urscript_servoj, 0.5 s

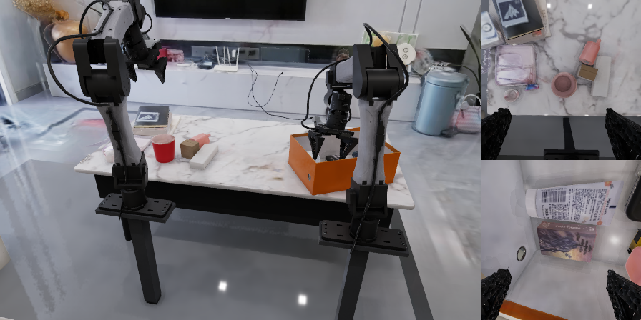R joints 13 104 79 -80 -9 -16, 255 -222 97, -29 10 -95, 42 -88 -22, 94. L joints 12 78 99 -85 5 11, 273 357 305, 43 1 -90, 1 -100 -1, 94. Camera -706 -149 602, 85 18 -49, 21 -98 0
servoj([0.2298, 1.8132, 1.3766, -1.3935, -0.1620, -0.2753]) # right
rq_move(1) # right
servoj([0.2160, 1.3621, 1.7204, -1.4860, 0.0929, 0.1879]) # left
rq_move(0) # left

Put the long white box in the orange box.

servoj([0.4447, 1.6728, 1.6113, -1.5625, -0.1338, 0.0281]) # right
rq_move(0) # right
